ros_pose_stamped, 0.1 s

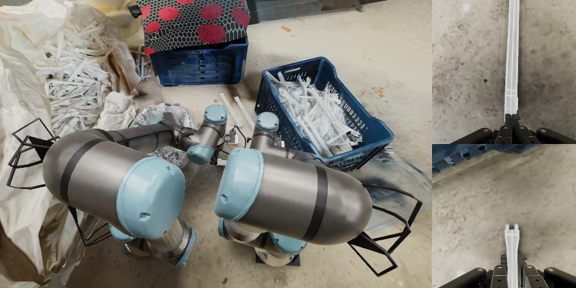R 320 -177 23, 0 -2 -100, -100 0 0, 16. L 321 6 44, 0 2 -100, -100 -3 0, 3. Camera -156 -32 953, 52 3 -85, 7 -100 0
right_pose: {position: {x: 0.3204, y: -0.1767, z: 0.0227}, orientation: {x: 0.706, y: -0.708, z: 0.008, w: 0.007}}
right_gripper: {position: 0.0163}
left_pose: {position: {x: 0.3209, y: 0.0064, z: 0.0440}, orientation: {x: -0.717, y: 0.697, z: 0.009, w: 0.008}}
left_gripper: {position: 0.0030}

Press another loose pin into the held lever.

right_gripper: {position: 0.0003}
left_pose: {position: {x: 0.3203, y: 0.0073, z: 0.0398}, orientation: {x: -0.716, y: 0.698, z: 0.011, w: 0.008}}
left_gripper: {position: 0.0003}
